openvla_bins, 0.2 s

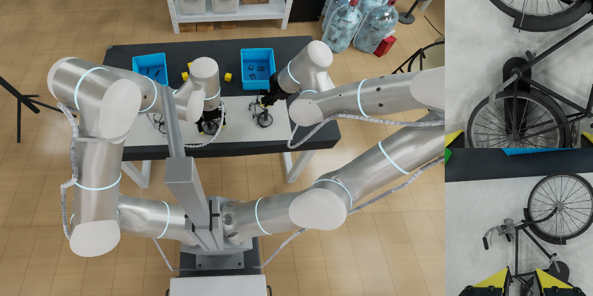R 187 -198 1119, -39 23 89, 92 6 39, 16. L -49 -90 1152, 2 45 89, 95 -30 13, 83. Camera 1000, -2 -45 -89

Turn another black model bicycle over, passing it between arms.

128 128 128 128 128 128 52 128 128 128 128 128 128 255
